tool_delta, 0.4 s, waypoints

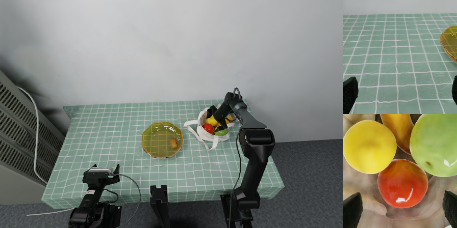R 233 778 545, -24 97 6, 38 15 -91, 86. L -297 746 282, 2 40 92, 100 -3 -1, 100. Camera 889, 0 78 62, 100 0 0

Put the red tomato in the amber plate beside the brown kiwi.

R494502557497498497499
